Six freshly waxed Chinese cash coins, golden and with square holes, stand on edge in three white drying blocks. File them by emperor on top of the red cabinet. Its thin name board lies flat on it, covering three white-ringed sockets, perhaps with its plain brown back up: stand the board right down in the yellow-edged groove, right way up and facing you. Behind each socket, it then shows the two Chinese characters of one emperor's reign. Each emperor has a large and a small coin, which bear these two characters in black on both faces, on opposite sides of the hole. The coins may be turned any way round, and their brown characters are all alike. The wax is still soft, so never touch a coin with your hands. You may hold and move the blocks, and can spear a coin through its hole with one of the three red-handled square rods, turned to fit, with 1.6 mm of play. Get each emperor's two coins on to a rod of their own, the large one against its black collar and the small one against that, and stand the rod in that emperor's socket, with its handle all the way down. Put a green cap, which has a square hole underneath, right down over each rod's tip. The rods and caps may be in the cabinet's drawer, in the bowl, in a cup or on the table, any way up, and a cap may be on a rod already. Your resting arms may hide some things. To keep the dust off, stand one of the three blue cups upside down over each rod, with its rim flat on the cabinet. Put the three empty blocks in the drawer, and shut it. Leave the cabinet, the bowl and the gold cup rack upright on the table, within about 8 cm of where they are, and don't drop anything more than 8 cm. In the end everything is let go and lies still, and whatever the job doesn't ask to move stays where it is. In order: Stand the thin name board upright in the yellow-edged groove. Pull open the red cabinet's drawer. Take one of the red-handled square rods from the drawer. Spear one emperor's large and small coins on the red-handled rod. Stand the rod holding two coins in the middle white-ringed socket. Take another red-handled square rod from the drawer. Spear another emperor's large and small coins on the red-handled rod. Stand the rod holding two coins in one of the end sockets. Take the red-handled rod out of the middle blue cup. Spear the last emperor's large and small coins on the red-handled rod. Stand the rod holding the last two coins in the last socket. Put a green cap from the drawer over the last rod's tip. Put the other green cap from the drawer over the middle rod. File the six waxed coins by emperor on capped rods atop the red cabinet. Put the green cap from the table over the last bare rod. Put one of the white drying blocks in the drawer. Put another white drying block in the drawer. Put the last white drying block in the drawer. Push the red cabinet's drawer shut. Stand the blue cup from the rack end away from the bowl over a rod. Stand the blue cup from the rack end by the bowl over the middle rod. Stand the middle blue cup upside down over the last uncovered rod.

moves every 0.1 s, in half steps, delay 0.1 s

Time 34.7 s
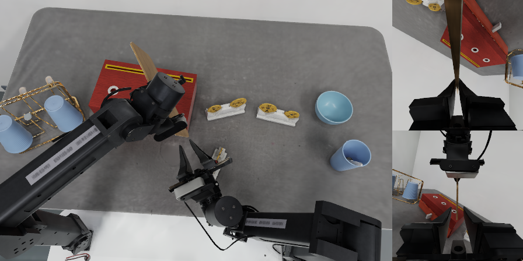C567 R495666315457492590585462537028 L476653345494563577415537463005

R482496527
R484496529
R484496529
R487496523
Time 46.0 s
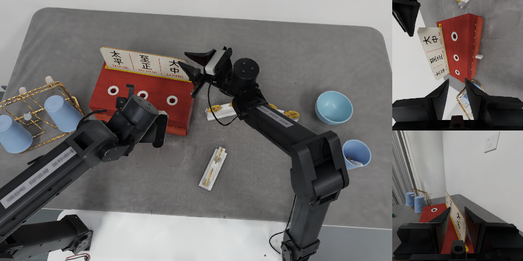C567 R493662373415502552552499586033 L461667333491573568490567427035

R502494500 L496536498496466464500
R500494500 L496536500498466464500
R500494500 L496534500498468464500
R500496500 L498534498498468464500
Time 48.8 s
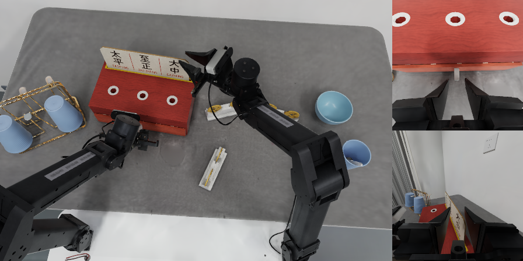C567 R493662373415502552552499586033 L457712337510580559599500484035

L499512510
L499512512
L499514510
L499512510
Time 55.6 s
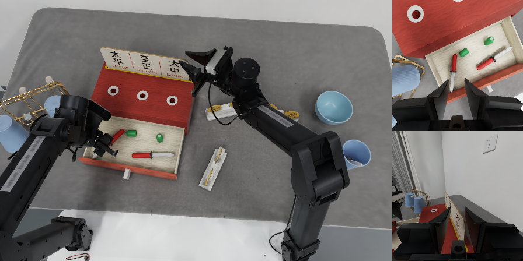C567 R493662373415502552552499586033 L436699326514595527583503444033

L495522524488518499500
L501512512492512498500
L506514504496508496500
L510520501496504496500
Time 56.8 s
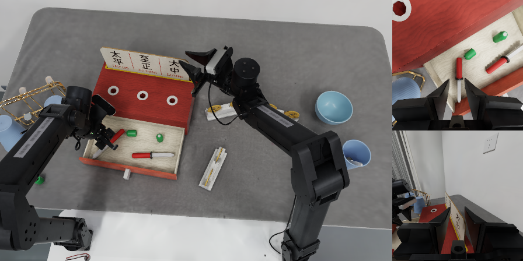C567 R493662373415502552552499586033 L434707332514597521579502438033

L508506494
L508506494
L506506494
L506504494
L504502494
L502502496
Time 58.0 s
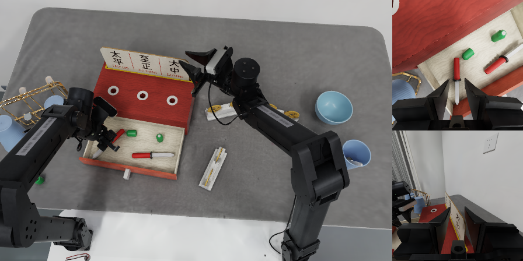C567 R493662373415502552552499586033 L436711330516597518577499437033

L506516508
L503512510
L501516510
L502518508
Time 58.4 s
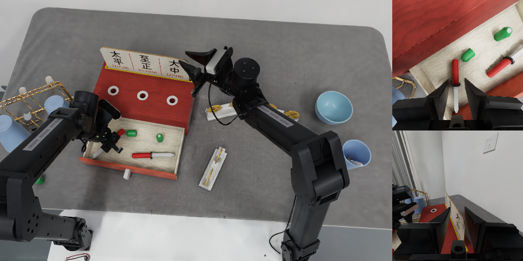C567 R493662373415502552552499586033 L437715331516597518577499436033

L502514508
L502512508
L502508506
L502508504
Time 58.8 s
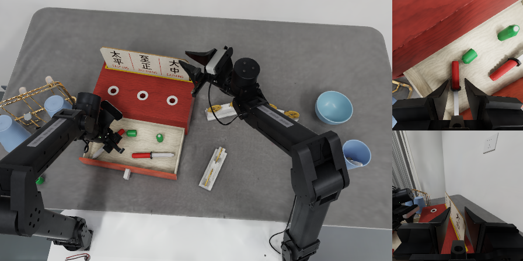C567 R493662373415502552552499586033 L438717332517597519577499436033

L502510506
L500508506502500502467
L498504504502500502467
L498500504502500500481
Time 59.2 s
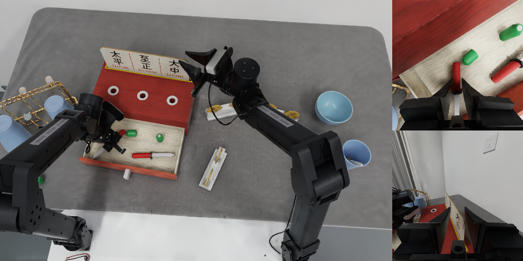C567 R493662373415502552552499586033 L438718332517597519577499436016

L498500504502498500484
L498500502502498500484
L500500502500500500484
hold
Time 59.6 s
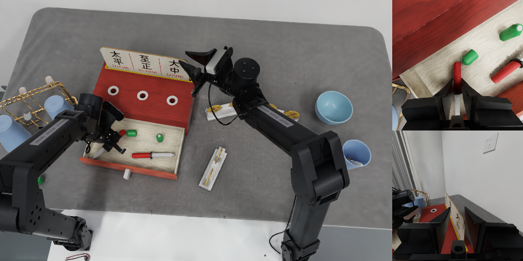C567 R493662373415502552552499586033 L438718332517597519577499436016

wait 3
R501500484488500495500 L500470502
R504500470476500493500 L500440502
R502502466472500492500 L500430500
R502512462465500490500 L508438494506508498490
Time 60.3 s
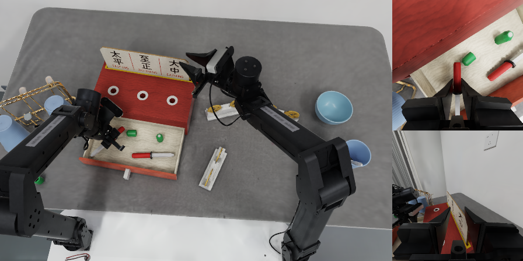C567 R494659369414509551552505586033 L438710334517597520577500436016

R505518456457500487500 L517446489508516496490
R505514448455500485500 L529454492514528495490
R505510446455500485500 L536464494520536493490
R505510446455500485500 L538470494523540491490
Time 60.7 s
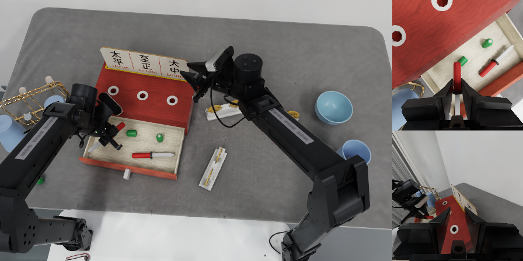C567 R495660359416531545553525581033 L443702332524594526565504424016

R507510446455500487500 L540472496523540491490
R507512444455500487500 L540472496523540489490
R507510444455500485500 L542472497525540489490
R508508442455498485500 L540472496525540491490
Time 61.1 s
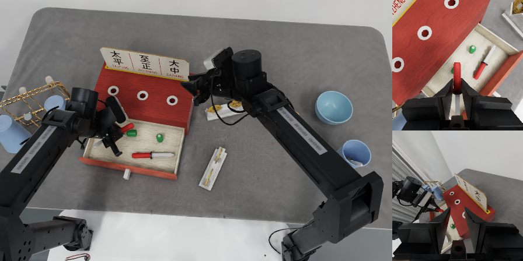C567 R496660350419546536555540573033 L449698332534589530549511413016

R508508442455498485500 L542470497525542491490
R508508440455498487500 L542470495525542489490
R506508438455498487500 L542470495525542489490
R506510438453498485500 L542470495525540489490
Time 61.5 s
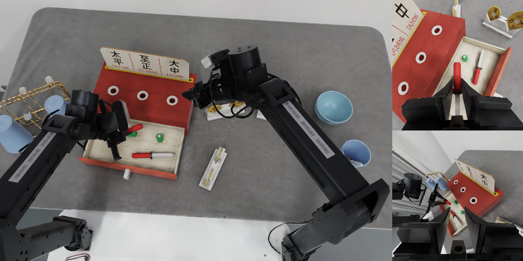C567 R497660341423560521559553561033 L456694331547582532527522406016

R506508438453498485500 L543470493525540489490
R506508436453498487500 L543470493525540489490
R508508436453498487500 L543470493525540489490
R504508440457498487500 L541468492525540489490
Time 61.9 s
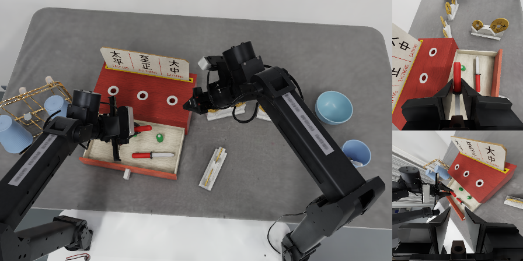C567 R498660331429570503564563545033 L464690331559575531506534406016

R502510442459498487500 L541468492525542489490
R483526455472498492500 L543466493525542489490
R466542470484498497500 L543466493525540489490
R471530486492500500500 L528476494516526493490
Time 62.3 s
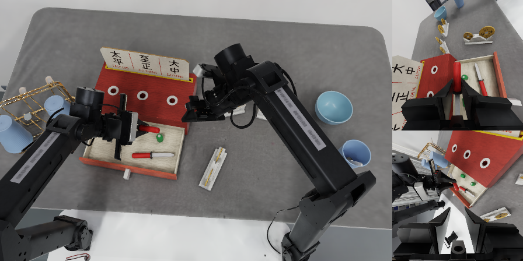C567 R495665322433573489567566533033 L471685329570567524484548414016

R488510497 L526476494516526493490
L532472494521532491490
L526476494515526491490
L524478493514524493490
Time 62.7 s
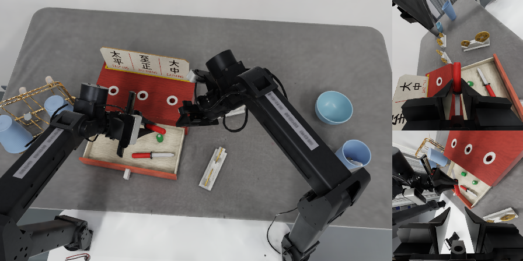C567 R494665322433573489567567532033 L476682329576563519474556421016

L524478493514526493490
L527478490514526493490
L517484491508516494490
L515486491506514494490
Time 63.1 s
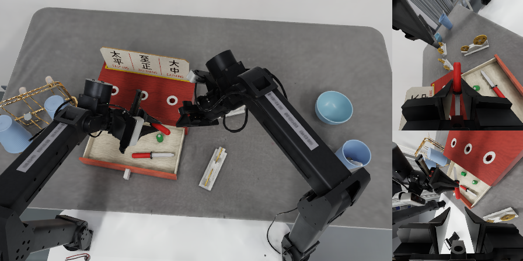C567 R494666322433573488567567532033 L479680329579559514466563430016

L514484493506514494490
L517484491506516494490
L517484491508516494490
L517484491508516494490
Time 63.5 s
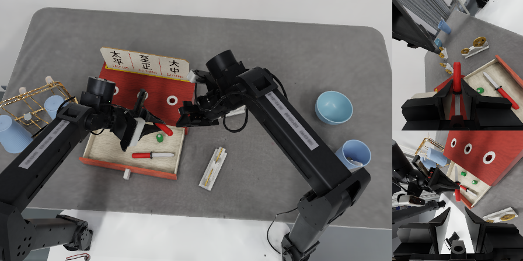C567 R494666322433573488567567532033 L482678328582557510461567437016

L512486493506514494490
L506488494502508496490
L502492494
L502492494
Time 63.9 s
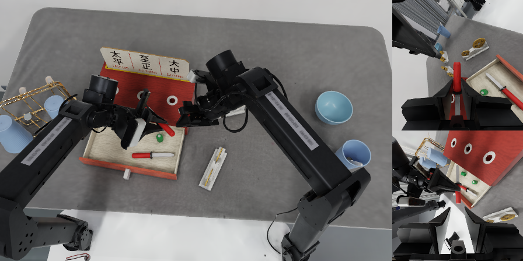C567 R494665322433573488567567532033 L483678328583556508459569440016

L502494494
L502494494
L502494496
L500494496
L500496498
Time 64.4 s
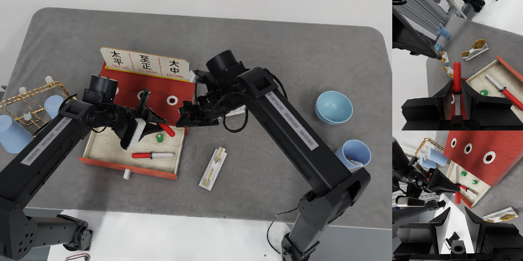C567 R494665322433573488567567532033 L483677328583555507460569440016

hold
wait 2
R486516499502500502500
R476528499
R470528500
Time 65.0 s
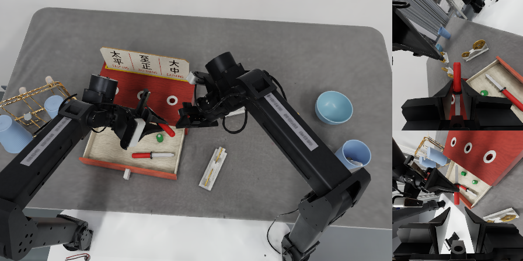C567 R492669321432573488566567533033 L483677328583555507460569440016

R480514503
R484516505
R486518503
R484520503
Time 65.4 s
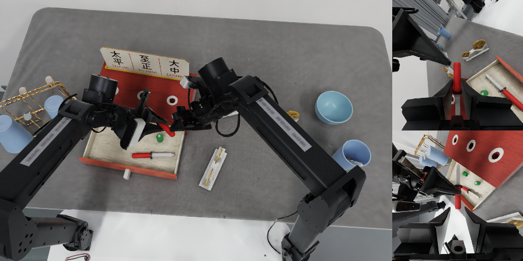C567 R489671321432572488566568533033 L483677328583555507460569440016

R486518503
R488516503
R492512504
R490512503
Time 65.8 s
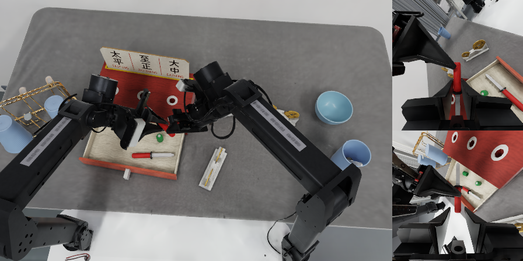C567 R487673321432572488566568533033 L483677328583555507460569440016

R488516503
R490514503
R496510506500502500467
R498506506500502500467
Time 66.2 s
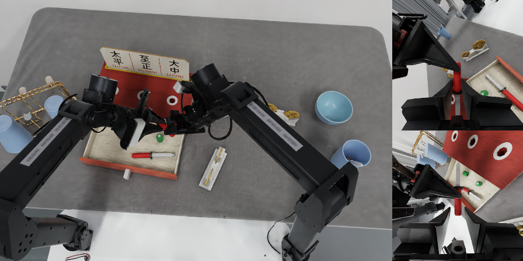C567 R486674321432572488566568533018 L483677328583555507460569440016

R498504504500502500480
R500504504500502500484
R500504504502502498484
R500502504502502498484
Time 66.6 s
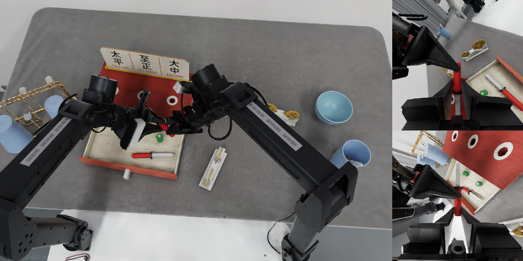C567 R486675321431572488565568533016 L483677328583555508459569440016

R500502504
R500502504
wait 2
L502500500500500500518
L502498498500500500518
L502500498498500500514
R498496494 L496506502
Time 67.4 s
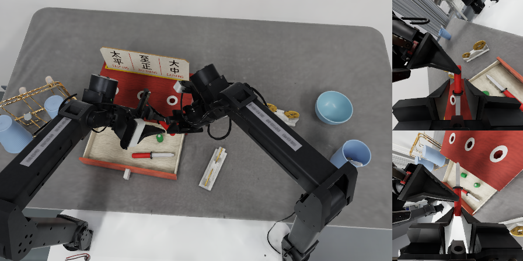C567 R486675322433573491567566533016 L484676327584554507460570441032

R498496494 L496506502
R498496496 L498506502
R498498496 L498506502
L498506502
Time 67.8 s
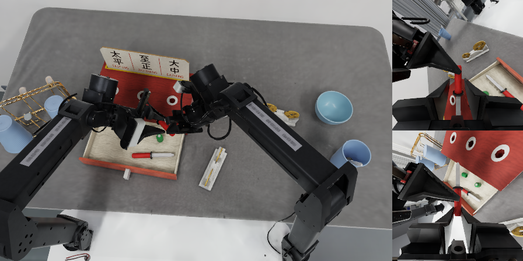C567 R486675321432572490566567533016 L484676327583555507460569440032

L498504500
L476488499
L452474497
R528504500505508490490 L440462492
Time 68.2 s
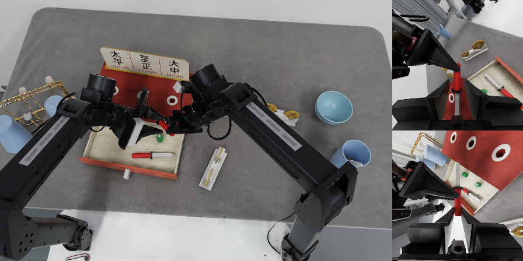C567 R486675321432573490567567533016 L477674328582556508460568439032

R556508499509518483490 L443458486
R574510505513524477490 L467472486
R575510511516526475490 L491488487
R575516511516528473490 L502496492
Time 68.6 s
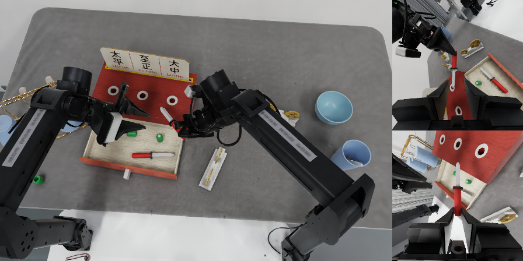C567 R498677320442582503579555528016 L471670327582556508459568439032

R576518509514528473490 L502494496
R574520508514526475490 L502494496
R574522508516526475490 L502494496
R573526510515526477490 L502496498
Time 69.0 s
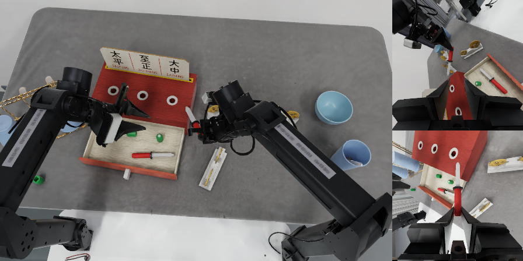C567 R512682320458589517590539521016 L471670327583555507459568439032

R571526512515526477490
R571528512515526477490
R570528510517526477490
R569530512517526477490
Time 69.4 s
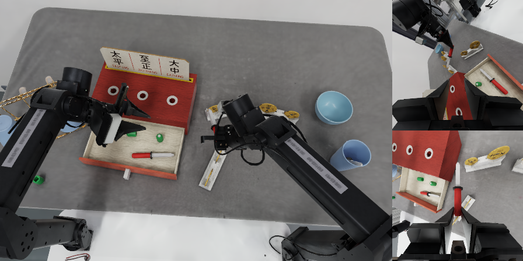C567 R524688320473592528596525511016 L472670327583555507460569440032

R569530512517526477490
R569532512517526477490
R569532512517526479490
R567532512517526479490
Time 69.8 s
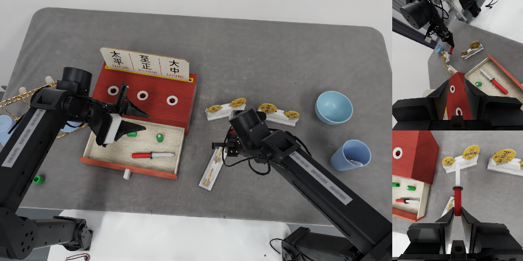C567 R536696320491592537599510499016 L472670327583555507460569440032

R565534512517526479490
R563536512517524479490
R563536512517524481490
R543518513513516487490
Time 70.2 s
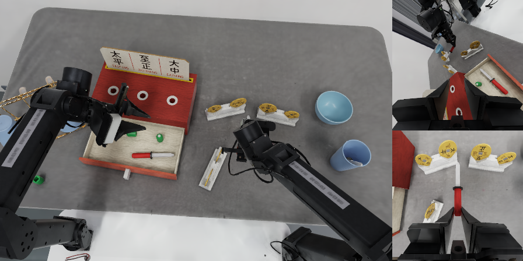C567 R547704320506590543599499488016 L472670327583555507460569440032

R537512512513516489490
R537516512513516489490
R542520509511516487490
R531510510511512489490
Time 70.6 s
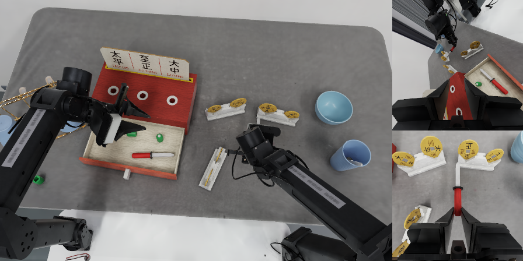C567 R551708320513588546598494483016 L472670327583555507460569440032

R523504517508510493490
R519502521508508494490
R517502521506506496490
R517500521506504496490
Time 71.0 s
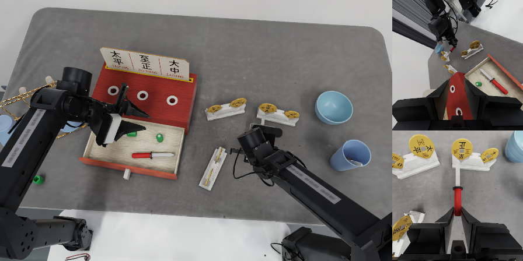C567 R554710323516587547598493479016 L472669327583555507460569440032

R515502519504504496490
R513502519504504496490
R511502517504504496490
R509498515506504496490
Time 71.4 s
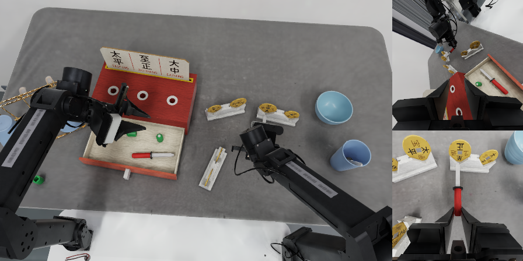C567 R555712325517586547597492479016 L472669327583555507460569440032

R507494510506504498490
R507492508506504498490
R508494506504504496490
R508494504504504496490
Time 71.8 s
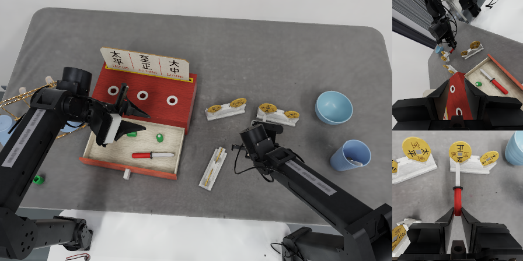C567 R555712325517586548597492479016 L472669327583555507460569440032

R508494504504504496490
R506494504
R504496504
R502496502
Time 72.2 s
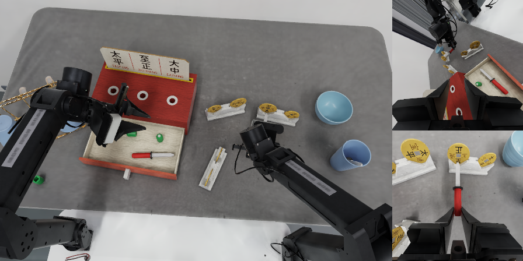C567 R556711326519585549597491478016 L472669327583555507460569440032

hold
hold
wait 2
R503496510
R505492520
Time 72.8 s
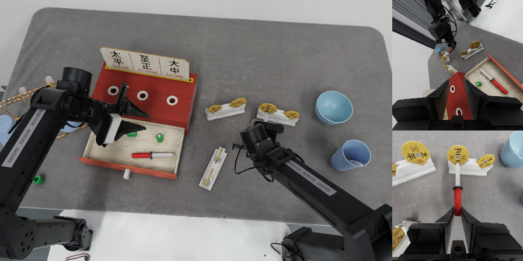C567 R556710328520585550597491477016 L472669327583555507460569440032

R507496524
R505500522
R504502526
R504500528
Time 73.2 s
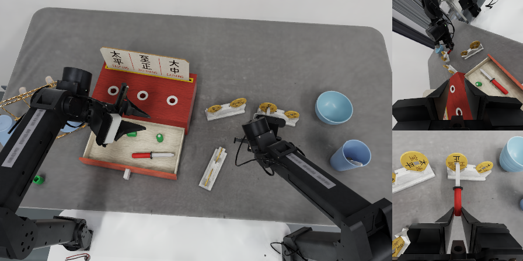C567 R558710331520585549597490477016 L472669327583555507460569440032

R503498522
R503498520
R505498520
R505498522
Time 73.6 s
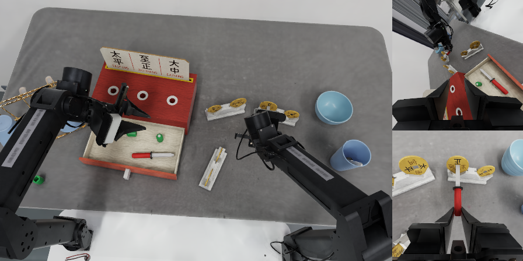C567 R558710335520585548597490477016 L472669327583555507460569440032

R503498520
R503498520
R503498520
R501498514
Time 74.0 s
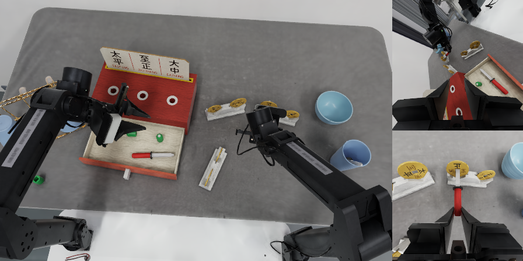C567 R559710338520585548597490477016 L472669327583555507460569440032

R499498510
R500498506
R500498506
R500498506
R500498506
R498498504
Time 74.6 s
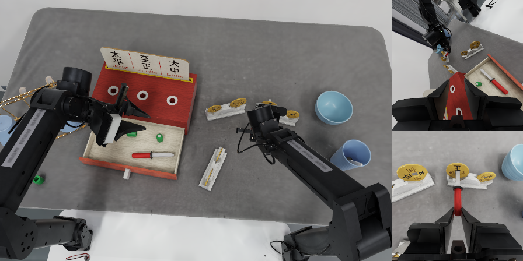C567 R559710338520585549597491478016 L472669327583555507460569440032

hold
hold
hold
hold
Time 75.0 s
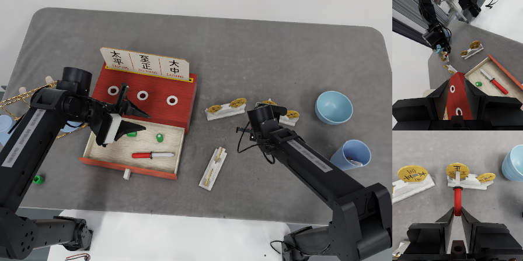C567 R559709339519585549597491477016 L472669327583555507460569440032

R500474500508500498490
R500446500516500497490
R502448496527500492490
R505468490533502488490
R505484486537502486490
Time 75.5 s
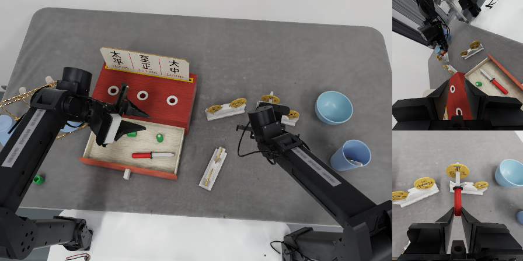C567 R558701338522574564597492477016 L472669327583555507460569440032

R504482492543504489490
R502478494543502489490
R502478494543500489490
R503484486529490492490
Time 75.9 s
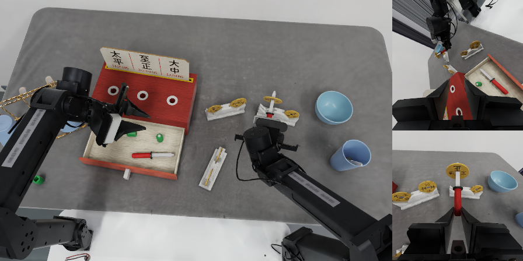C567 R558699336525554580597491477016 L472669327583555507460569440032

R501490480515480491490
R498500474498470492490
R496512470489462491490
R496518466485458491490
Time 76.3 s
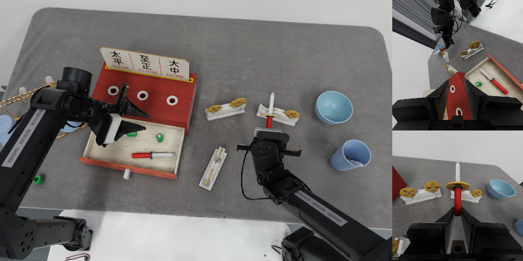C567 R558698332514552584599488491016 L472669327583555507460569440032

R494522462483456489490
R492524459481454489490
R492524459481454489490
R493524457481454491490
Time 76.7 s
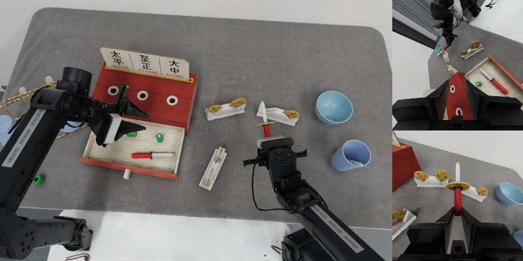C567 R559701324493561579596482522016 L472669327583555507460569440032

R493524457483454491490
R491524457483454491490
R489524455483454491490
R489520457482454493490
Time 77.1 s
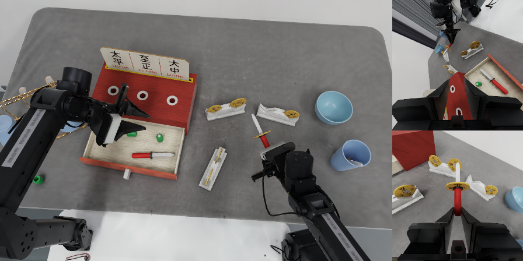C567 R559704318481569570588480544016 L472669327583555507460569440032

R486514459482454495490
R487514457484452495490
R487516455482452495490
R485516455482452495490
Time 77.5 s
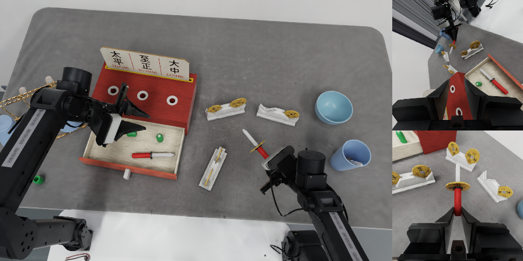C567 R559707311468577556572481567016 L472669327583555507460569440032

R485514455484452497490
R485514453484452497490
R485512455484456499490
R484508465488468503490
